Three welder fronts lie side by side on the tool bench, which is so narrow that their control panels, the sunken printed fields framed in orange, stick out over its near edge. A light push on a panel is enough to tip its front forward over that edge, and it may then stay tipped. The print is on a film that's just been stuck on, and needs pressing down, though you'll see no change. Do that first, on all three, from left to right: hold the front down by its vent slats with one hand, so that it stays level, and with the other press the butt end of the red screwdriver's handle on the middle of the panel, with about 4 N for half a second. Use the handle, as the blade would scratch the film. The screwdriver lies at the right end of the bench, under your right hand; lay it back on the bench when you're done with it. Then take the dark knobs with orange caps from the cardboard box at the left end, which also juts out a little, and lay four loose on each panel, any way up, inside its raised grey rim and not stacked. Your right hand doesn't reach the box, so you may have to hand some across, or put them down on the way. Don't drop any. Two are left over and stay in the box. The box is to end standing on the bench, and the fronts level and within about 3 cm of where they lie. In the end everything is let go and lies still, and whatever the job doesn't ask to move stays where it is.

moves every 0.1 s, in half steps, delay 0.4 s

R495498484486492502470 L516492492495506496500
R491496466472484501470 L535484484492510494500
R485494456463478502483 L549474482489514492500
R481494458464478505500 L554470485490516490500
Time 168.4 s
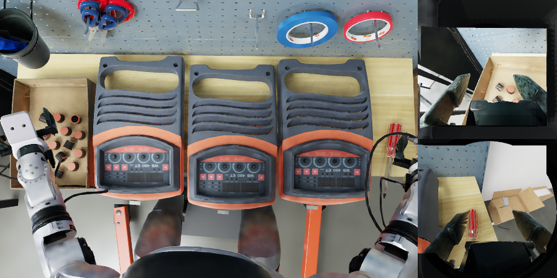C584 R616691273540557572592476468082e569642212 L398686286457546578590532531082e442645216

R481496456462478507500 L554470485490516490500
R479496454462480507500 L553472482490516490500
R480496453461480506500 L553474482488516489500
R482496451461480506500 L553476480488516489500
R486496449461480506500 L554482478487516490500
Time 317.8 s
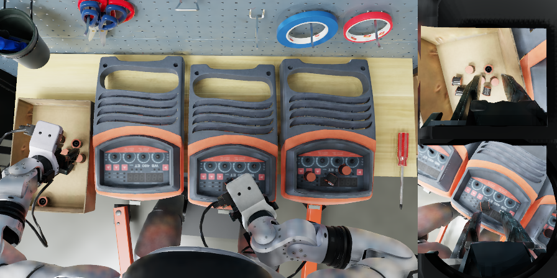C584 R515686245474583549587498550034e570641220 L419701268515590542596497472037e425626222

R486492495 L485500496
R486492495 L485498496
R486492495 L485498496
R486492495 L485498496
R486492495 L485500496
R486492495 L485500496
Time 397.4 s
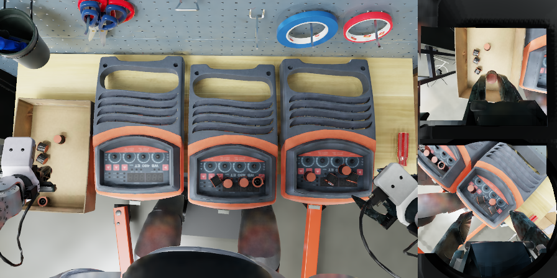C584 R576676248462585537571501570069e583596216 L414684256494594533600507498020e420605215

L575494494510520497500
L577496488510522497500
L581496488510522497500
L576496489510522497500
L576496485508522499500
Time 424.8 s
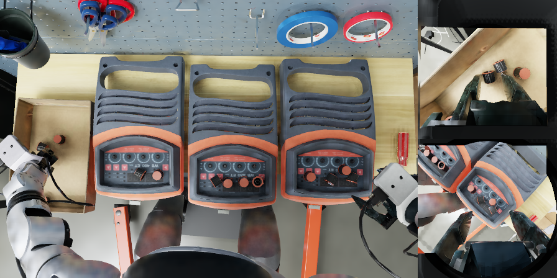C584 R576676248462585537571501570069e583596216 L399712263471590532572498570037e435637229

L502502497497500500493
L503502500497502500493
L504502501500502500493
L502502497498502499493
L502502497498502499493
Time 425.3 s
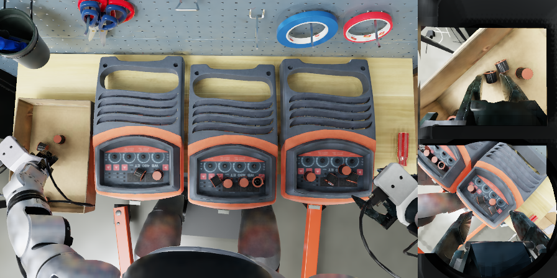C584 R576676248462585537571501570069e583596216 L398712263470590532571499570028e435637229

L502502497498500499493
L502502497497500500495
L502502497497500500506
L503498500
L503494500
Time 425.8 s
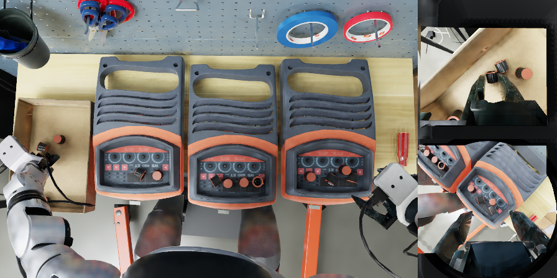C584 R576676248462585537571501570069e583596216 L399712263470590532571499570022e435637229

L502486501
L499478504
L500466510
L502460514
L504444515504510498500
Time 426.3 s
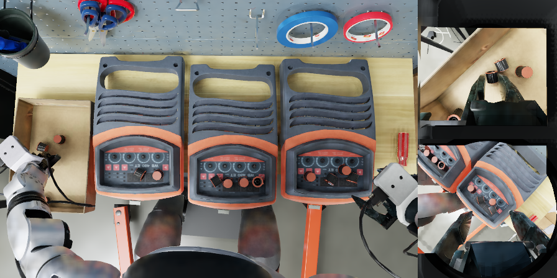C584 R576676248462585537571501570069e583596216 L399711262470590530572500569022e434637227

L506432512504518498500
L507424510504524498500
L512424517505526496500
L515424514507528498500
L520426510505528496500
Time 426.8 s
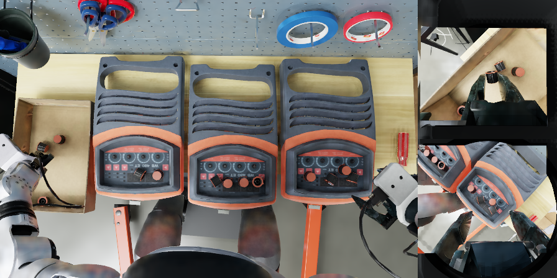C584 R576676248462585537571501570069e583596216 L398704262470590531574501568022e430634220

L536440509508534496500
L548452509509540494500
L563472502510544497500
L568480503510546500500
L573486502512548501500
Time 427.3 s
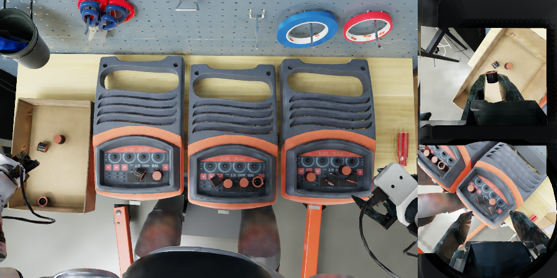C584 R576676248462585537571501570069e583596216 L399687262478590538587501549022e424623211

L574490498510548500500
L575490496510548500500
L576494492507546500500
L577496488507548500500
L577498488507548500500
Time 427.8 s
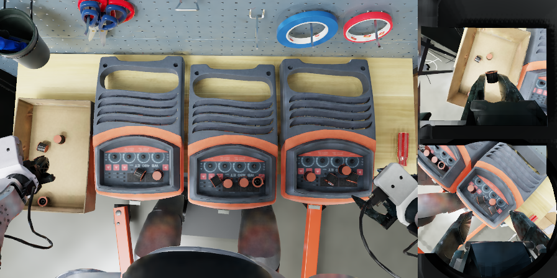C584 R576676248462585537571501570069e583596216 L414684260495588547599497517022e422618204

L575498486507548500500e504498488
L575498486504548501500
L569498484504542501500
L563500482503534500500
L551500486503526500500
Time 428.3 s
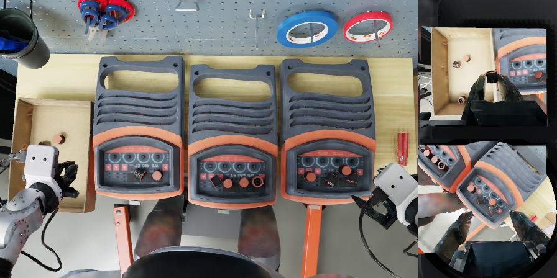C584 R576676248462585537571501570069e583596216 L429683258510586550599497485022e423615201

L542500487502520501500
L536500489500516500500
L530500490500512500500
L523502492500508500500
L520502493500508500500
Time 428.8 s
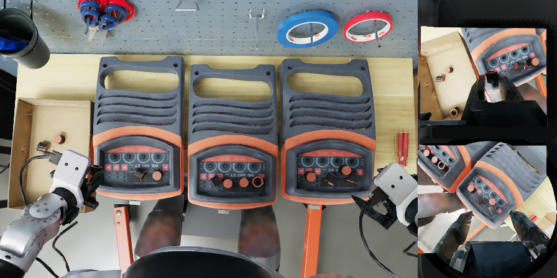C584 R576676248462585537571501570069e583596216 L442683255523585548591498459022e423615201

L520502493500508500500
L519502492500506500500
L519502492500506500500
L513502492
L509502494
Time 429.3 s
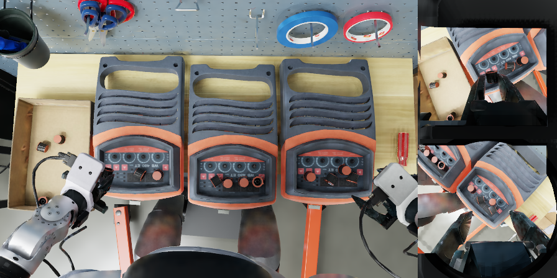C584 R576676248462585537571501570069e583596216 L447683254527584547587499451022e423616201

L505500496
L504500498
L502500497
L502500497
L502500497
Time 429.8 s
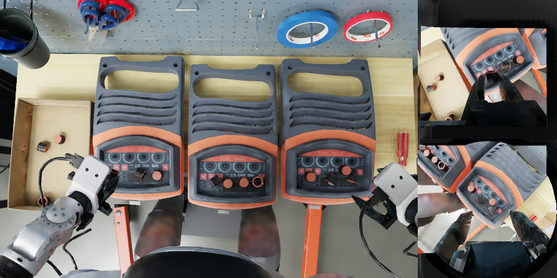C584 R576676248462585537571501570069e583596216 L450683253528584546586499448022e423616201

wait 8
L513520520500514500500
L526538539500528500500
L518540526496524502500
L504542495492520504500
L498538489493520502500
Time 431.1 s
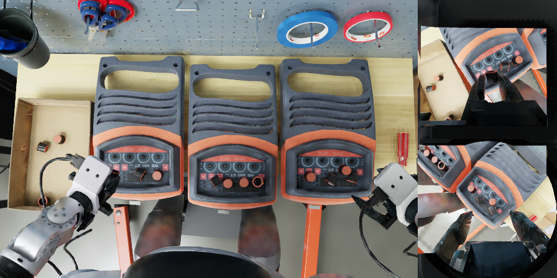C584 R576676248462585537571501570069e583596216 L451683255530584546585499447022e423617203

L500530500499520502500
L498526499499516502500
L500520497499514502500
L498516499500512500500
L500510500500508500500
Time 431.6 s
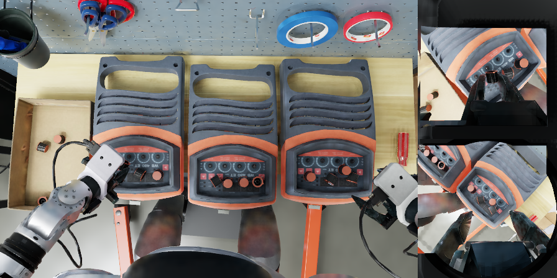C584 R576676248462585537571501570069e583596216 L454691259537584540574499433022e424623209

L499504502
L499500502500502500514
L499500502502500501513
L498500503502500501507
hold
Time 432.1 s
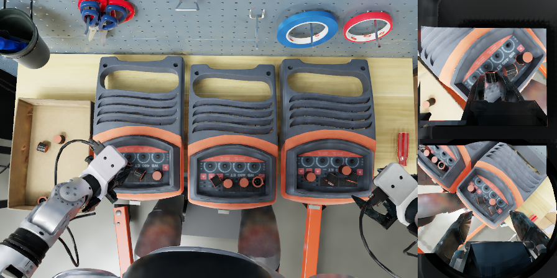C584 R576676248462585537571501570069e583596216 L454694258539585536570498429022e424625210

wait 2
L499492502
L497482500
L496470499
L496462499
L478456506501494498500
L464454515501486498500
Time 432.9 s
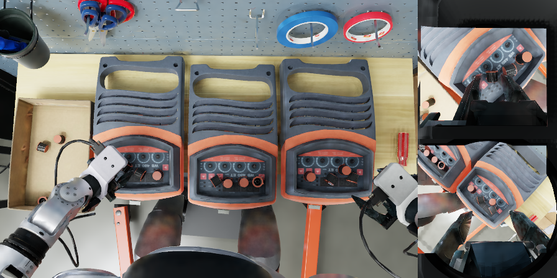C584 R576676248462585537571501570069e583596216 L454693258539585536570499428034e424624210

L456466525501472498500
L461478526502462497500
L456490522501454498500
L450496520498452499500
L444498521497452500500
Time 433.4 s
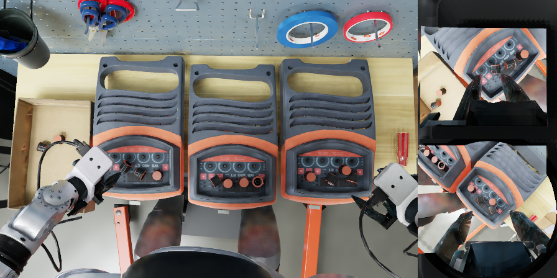C584 R576676248462585537571501570069e583596216 L448686258536585538573499432034e422617208

L443500520497452500500
L444500518500452500500
L444498518500452500500
L443498520499452502500
L443498520499452502500
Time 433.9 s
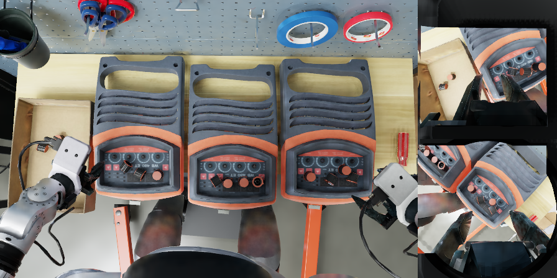C584 R576676248462585537571501570069e583596216 L438684262521585548592499462034e422618206

L444500518498452499500
L444500515498452499500
L444498515498452499500
L444498515497452500500
L448502513497452500500
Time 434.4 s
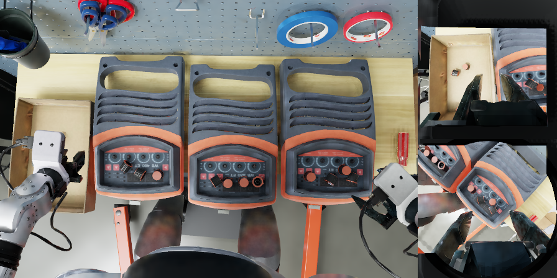C584 R576676248462585537571501570069e583596216 L428685265504585552600499493034e423621206

L452508511498452499500
L457522508498456499500
L460534510498460499500
L471546506499470502500
L480548500498476503500
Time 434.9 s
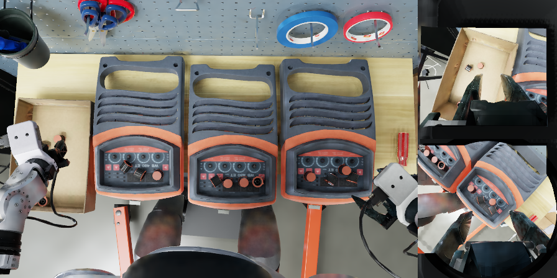C584 R576676248462585537571501570069e583596216 L417685269486586550596499528034e425626208

L484542498498484503500
L489524502498490503500
L492520501500492503500
L495518504500494503500
L495518504500494503500
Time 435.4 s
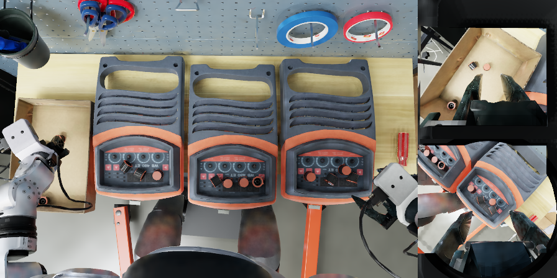C584 R576676248462585537571501570069e583596216 L412694270476586544586498551034e429633213

L494516505500494503500
L495516504500494500500
L495516504500494500500
L496514502
L496510502
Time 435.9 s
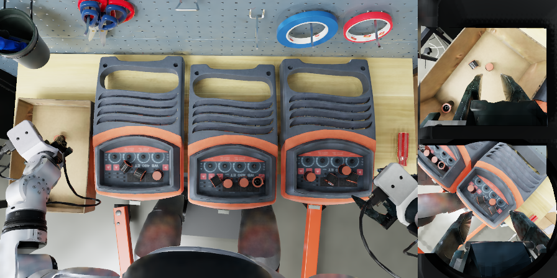C584 R576676248462585537571501570069e583596216 L411699270472586542582499557034e431636215

L496504505
L498500506
L501498506
L499498504
L501498506
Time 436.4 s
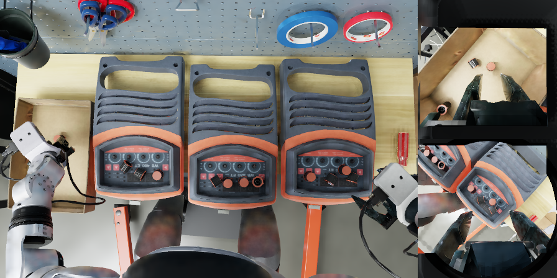C584 R576676248462585537571501570069e583596216 L411702270471587540580499559034e432638216

L501498506
L499498504
L499498504
L499498504
L499498504
L499498504
L499498504
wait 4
L494514508
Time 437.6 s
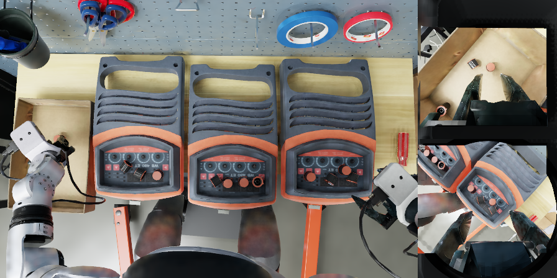C584 R576676248462585537571501570069e583596216 L411702271471587541581499559034e433638218

L488532516
L485538514
L486540502
L490532497
L493528500
L494522498
L496520499
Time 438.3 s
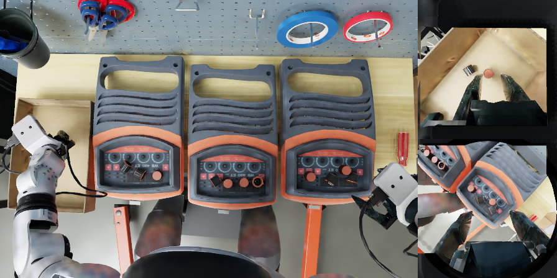C584 R576676248462585537571501570069e583596216 L409707275471586542581498559034e435639224

L497516498
L500514497
L501510496
L502508497
L504504498500500500495
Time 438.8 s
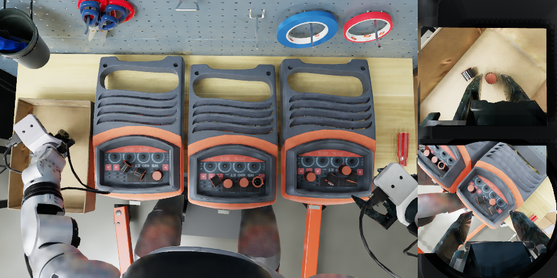C584 R576676248462585537571501570069e583596216 L407710276471586542580499559034e437640229

L506504499500500500495
L507502500500500500493
L504502501498500499493
L504502501498500499493
L504504498498500499493
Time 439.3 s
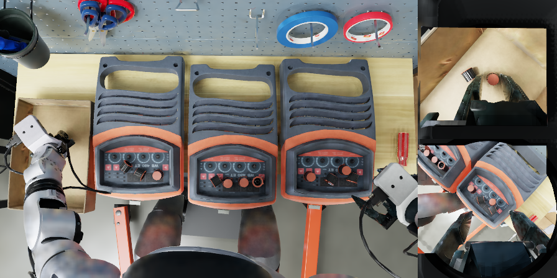C584 R576676248462585537571501570069e583596216 L407712275470586541580499560031e438640231

L504504498498500499493
L504504498498500499493
L504504498498500499495
L504504498500500500495
L506498499500500500506
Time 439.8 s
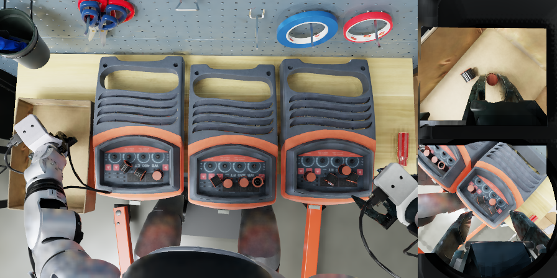C584 R576676248462585537571501570069e583596216 L407711275470586541580499560020e438640231

L506492499
L508486503
L502478507
L503470510
L504464508
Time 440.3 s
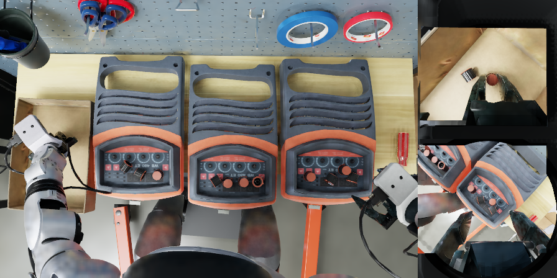C584 R576676248462585537571501570069e583596216 L407711275470586541581500559020e438640230

L507450508500508497500
L508438506500516497500
L510432507502522497500
L513430510504522495500
L515432506504522495500
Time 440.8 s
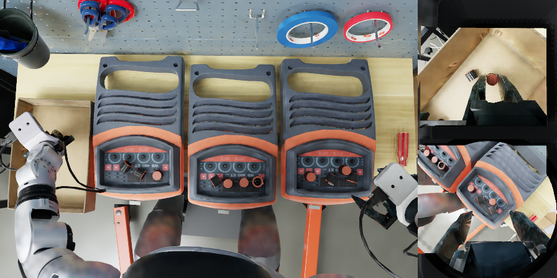C584 R576676248462585537571501570069e583596216 L407706276469586541581501559020e435638226

L516430505502522497500
L528442496502528497500
L537452488502534497500
L550470480504540495500
L557478478505542496500
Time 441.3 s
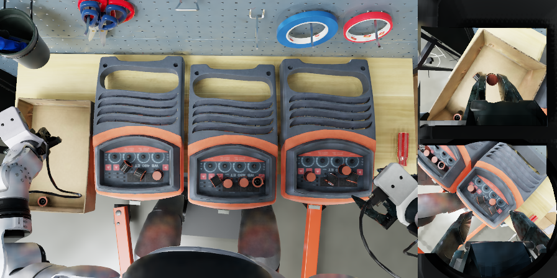C584 R576676248462585537571501570069e583596216 L407691276476586545589501546020e428631219

L560486477507544498500
L557486478507544500500
L558488476506544499500
L558488473506544499500
L559490472506544499500
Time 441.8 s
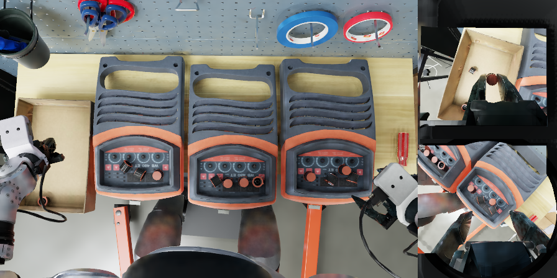C584 R576676248462585537571501570069e583596216 L416685269492587549599499517020e424623210

L560492470507544500500
L560492470507544500500
L560496467506544499500
L557496468503538500500
L550498470503532500500
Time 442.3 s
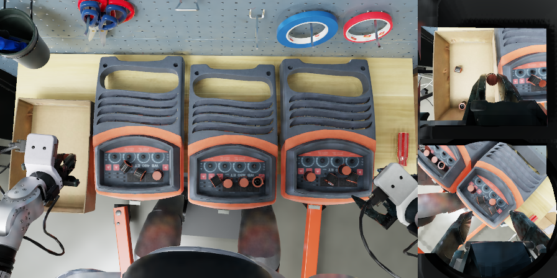C584 R576676248462585537571501570069e583596216 L428684262509586551599499484020e423618204

L542498474501524498500
L532500477501516498500
L528502479500512500500e505502486
L524502481500508500500
L519502482498506499500
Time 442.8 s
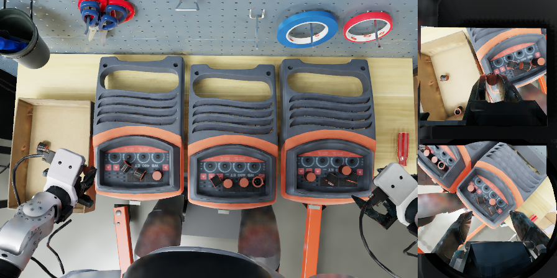C584 R576676248462585537571501570069e583596216 L439683256522584549591499459020e423615201

L516502479497506500500
L516504482
L518502483498504499500
L515502484
L510502487
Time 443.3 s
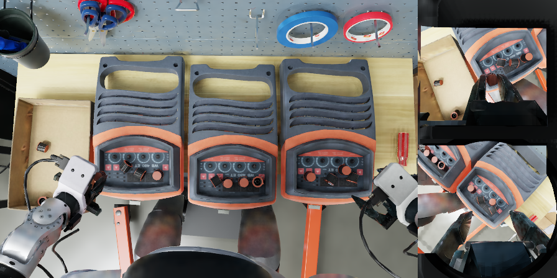C584 R576676248462585537571501570069e583596216 L444683253527584547587500451020e423615199

L506502492
L503502492
L502502494
L502502494
L502502494
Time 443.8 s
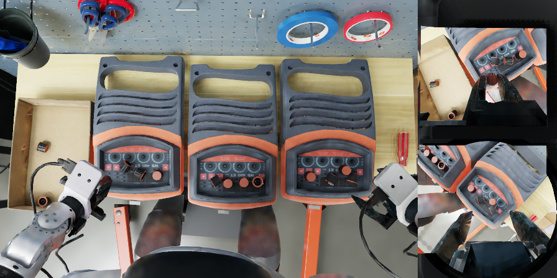C584 R576676248462585537571501570069e583596216 L446683251528584546586500448020e423615199

L502502494
L502502494
L502502494
L502500494
L502500497
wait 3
L510520513
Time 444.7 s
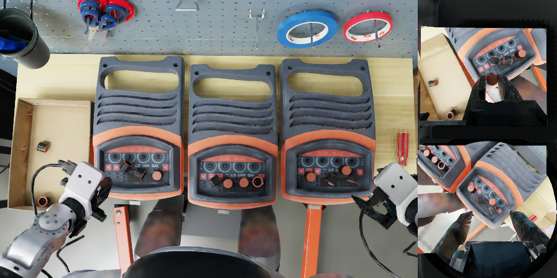C584 R576676248462585537571501570069e583596216 L447684250528584546586499449020e423615198

L521538526
L514548518
L502548494493502502500
L496538489495502504500
L497526498
L498520499
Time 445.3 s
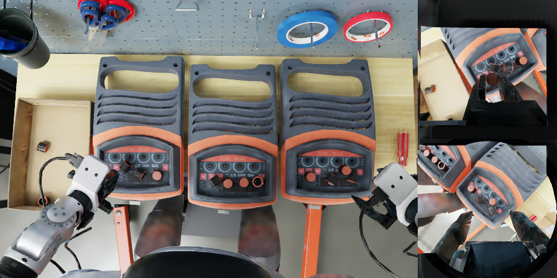C584 R576676248462585537571501570069e583596216 L450687255529583548586499449020e424620201

L497516498
L498510499
L498504499
L500500500500500500514
L500500500500500500513
